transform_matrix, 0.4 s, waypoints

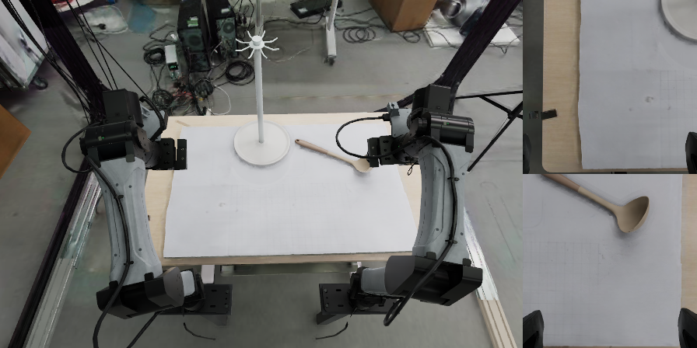R 291 -274 284, 43 1 -90, 5 -100 2, 87. L 270 273 312, 48 0 -88, 2 -100 1, 98. Camera -128 35 897, 51 1 -86, 0 -100 -1
right matrix: 0.903 0.054 0.426 0.291 0.056 -0.998 0.007 -0.274 0.426 0.018 -0.905 0.284; gripper: 0.087
left matrix: 0.879 0.019 0.477 0.270 0.020 -1.000 0.004 0.273 0.477 0.006 -0.879 0.312; gripper: 0.098

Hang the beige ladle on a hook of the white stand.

right matrix: 0.870 0.293 0.397 0.343 0.272 -0.956 0.110 -0.250 0.412 0.012 -0.911 0.246; gripper: 0.079
